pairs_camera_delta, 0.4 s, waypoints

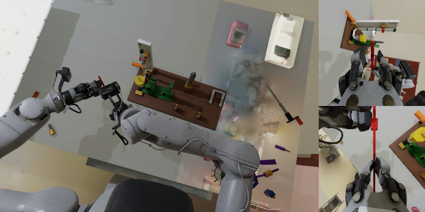R -166 11 842, -47 -20 86, 83 -45 34, 6. L -242 -85 860, 83 -43 35, 24 -30 -93, 29. Camera 1031, 0 -21 -98

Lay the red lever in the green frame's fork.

R: position x=+0 y=+0 z=+0 rotation rx=+0.0 ry=+0.0 rz=-0.1 grip=-6 | L: position x=+10 y=-7 z=+4 rotation rx=+0.2 ry=+0.0 rz=-0.1 grip=-2
